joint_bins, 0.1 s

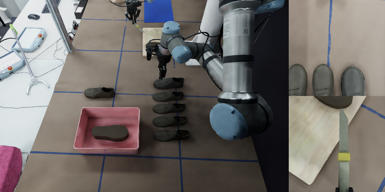R joints 48 -61 88 -76 134 -66, 514 -234 98, -14 22 -97, 84 54 0, 17. L joints -32 -85 -132 -97 -106 -70, 321 365 181, 10 0 -99, 3 -100 1, 82. Camera 382 1123 1031, 2 -57 -82, -100 -3 -1

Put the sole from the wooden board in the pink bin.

128 128 128 128 128 128 1 133 111 142 132 130 124 238
